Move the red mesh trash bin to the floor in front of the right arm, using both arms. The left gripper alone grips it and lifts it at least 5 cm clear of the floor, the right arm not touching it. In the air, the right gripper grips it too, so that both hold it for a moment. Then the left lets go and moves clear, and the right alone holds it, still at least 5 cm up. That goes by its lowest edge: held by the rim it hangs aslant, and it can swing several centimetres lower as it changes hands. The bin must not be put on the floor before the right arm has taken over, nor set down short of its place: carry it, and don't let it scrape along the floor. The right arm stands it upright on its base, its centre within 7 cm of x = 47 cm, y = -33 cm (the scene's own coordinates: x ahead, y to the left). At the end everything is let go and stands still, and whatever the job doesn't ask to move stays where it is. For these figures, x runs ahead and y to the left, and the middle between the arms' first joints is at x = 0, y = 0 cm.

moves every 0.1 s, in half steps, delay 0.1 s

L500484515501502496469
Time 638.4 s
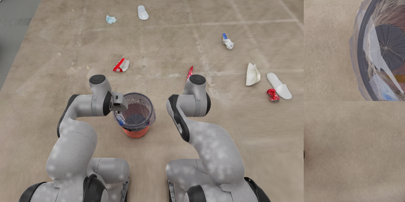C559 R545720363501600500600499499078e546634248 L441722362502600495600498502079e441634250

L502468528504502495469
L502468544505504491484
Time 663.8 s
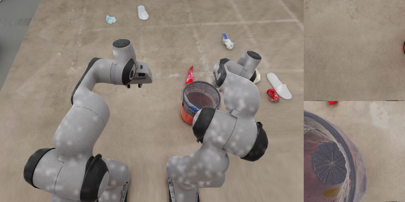C559 R608717396491600500600509499047e556629297 L476689384510599499599490498046e441628268

hold
hold
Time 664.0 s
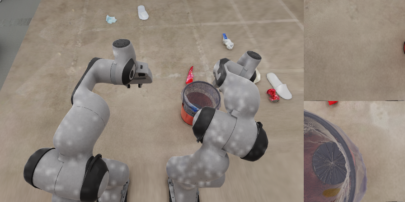C559 R608717396491600500600509499047e556629297 L476689384510599499599490498046e441628268

hold
hold
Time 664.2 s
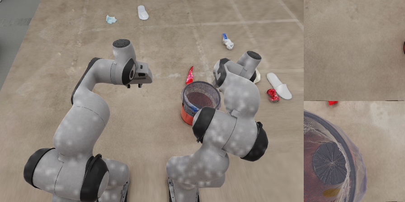C559 R608717396491600500600509499047e556629297 L476689384510599499599490498046e441628268

hold
hold
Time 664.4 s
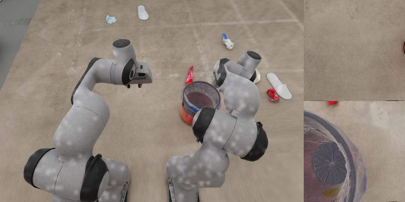C559 R608717396491600500600509499047e556629297 L476689384510599499599490498046e441628268

done
